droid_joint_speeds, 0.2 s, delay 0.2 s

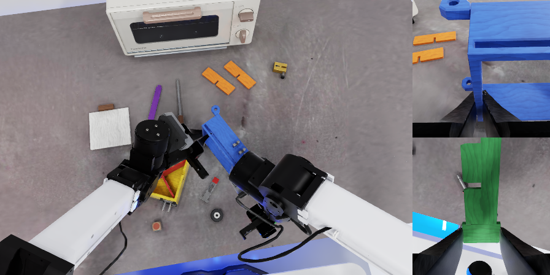R joints 42 93 73 -76 5 17, 203 -144 104, -6 -14 -99, 42 -90 10, 37. L joints -31 114 63 18 25 19, 409 -22 77, 45 -74 -50, -87 -48 -7, 6. Camera 153 10 764, 34 -4 -94, -14 -99 0

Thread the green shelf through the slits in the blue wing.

[-0.05, 0.09, 0.12, -0.04, -0.05, -0.04, 0.72, 0.01, 0.00, 0.00, 0.01, -0.04, 0.00, 1.00]
